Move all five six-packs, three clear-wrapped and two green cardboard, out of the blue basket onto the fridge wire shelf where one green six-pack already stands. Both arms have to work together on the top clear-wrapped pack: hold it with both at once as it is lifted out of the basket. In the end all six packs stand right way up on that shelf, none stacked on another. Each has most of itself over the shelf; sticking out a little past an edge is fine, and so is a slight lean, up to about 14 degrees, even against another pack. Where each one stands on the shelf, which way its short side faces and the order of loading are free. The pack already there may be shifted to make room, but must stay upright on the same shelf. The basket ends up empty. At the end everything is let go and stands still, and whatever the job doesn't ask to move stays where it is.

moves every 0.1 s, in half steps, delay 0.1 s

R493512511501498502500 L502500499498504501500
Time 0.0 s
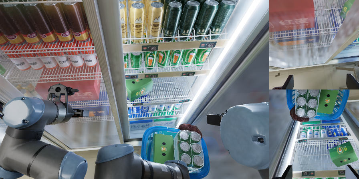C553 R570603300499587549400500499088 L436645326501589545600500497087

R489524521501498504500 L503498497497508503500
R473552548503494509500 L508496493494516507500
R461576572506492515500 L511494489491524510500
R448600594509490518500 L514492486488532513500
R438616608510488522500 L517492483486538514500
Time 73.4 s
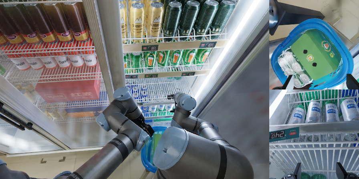C553 R574709391506577564400504504069 L520695319538590477440543567087

R446506315459492539511 L542512446490526508500
R444512316459492539500 L544514445490526508500
R444516316460492541500 L543518443488526509500
R442524317460494541500 L545526443488526509500
R443532318460494541500 L546534445488526509500
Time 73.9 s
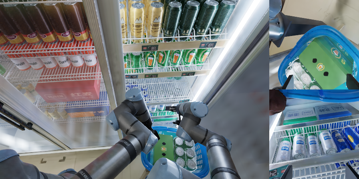C553 R566710364487588546401485501088 L526697311529590467447544573087

R448550332463494537500 L543552448488524509500
R451566345464494535500 L539568451490522508500
R462582380472494528500 L531584463491518505500
R471594411480496520500 L523596470495514504500
R481586443488498513500 L514588480496508501500
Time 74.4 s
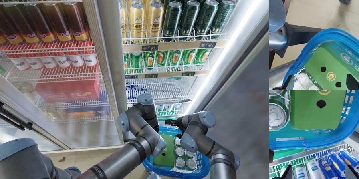C553 R559718340469591528406467503088 L532705304521589459454546576087

R487576466492498507500 L508576488
R494552483 L504552492
R497532491 L500534496
R498518494 L501518497
R499508496 L499510498
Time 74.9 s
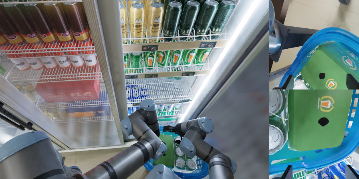C553 R557728334465591524407463504088 L534715303520588458456547577087

R499504498 L499504498
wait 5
R500510500
R499522503
R499534503
R499542503
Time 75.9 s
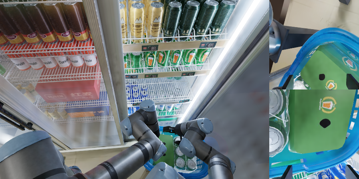C553 R557730334465591523407463504088 L533716302520588457456547577087

R498536501
R498536501
R500536500
R500536500
R499534498
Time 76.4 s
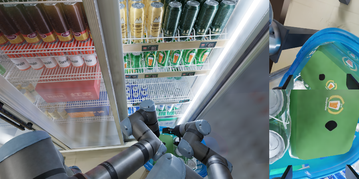C553 R557736334465591523407463504088 L533716302520588457456547577087

R500528494 L499500503
R500520487
R503514486
R506508483
R512504485 L496500501
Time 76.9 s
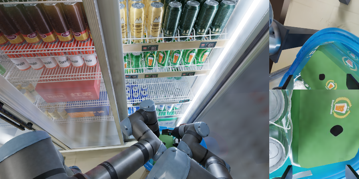C553 R557740333465591523407463504088 L533716302520588457456547577087

R515500488 L496500501
R514500491 L496500501
R512500491 L494500500
R503500484 L494500500
R492500479 L494500500
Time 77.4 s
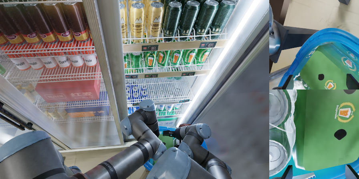C553 R559740332465591523407463503087 L533716303520588458456547577087

R487500471 L494502500
R482500464 L494502500
R483500461 L494502500
R485500459 L494500500
R488500455 L492500501
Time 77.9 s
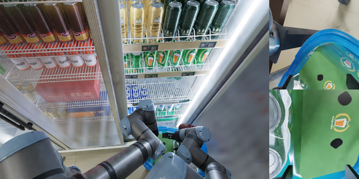C553 R557740327465591523407463503087 L532716303520588458456547577087

R491500454 L492500501
R493500464 L494500500
R495500463 L493502498
R496500465 L491502499
R498500465 L491502499
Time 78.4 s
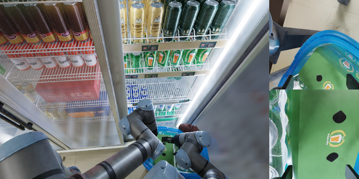C553 R555740321465591523407463504087 L531716303520588458456547577087

R498500473 L494500500
R502500476 L490500502
R505500479 L488500502
R508500482 L484500502
R509500484 L480500503
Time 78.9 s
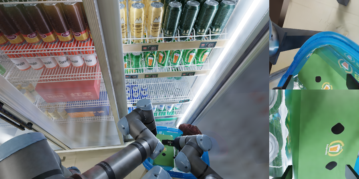C553 R555740317465591523407463503087 L529716304520588458456547577087

R507500489 L484502502
R504500488 L484502502
R500500487 L485502501
R497500486 L485502501
R496500484 L488500502
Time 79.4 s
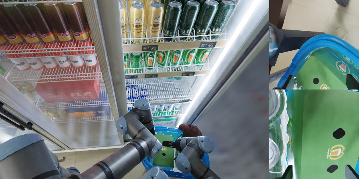C553 R556740315465591523407463503087 L527716304520588458456547577087

R496500489 L490500502
R496500489 L492500501
R496500489 L494500500
R496500489 L494502500
R498500488 L496502500
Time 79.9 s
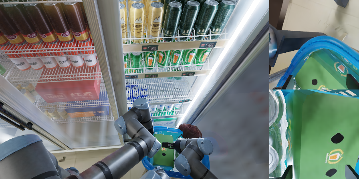C553 R555740313465591523407463504087 L525716305520588458456547577087

R498500490 L496502500
R498500490 L496502500
R497500493 L496500500
R497500493
R497498493 L497500499
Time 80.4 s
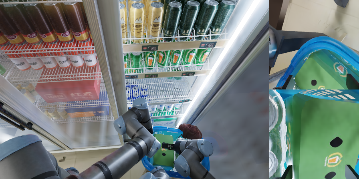C553 R555740312465591523407463504087 L525716305520588458456547577087

R497498493 L497502499
R499498492 L497502499
R499500492 L496502500
R499500492
R499500492
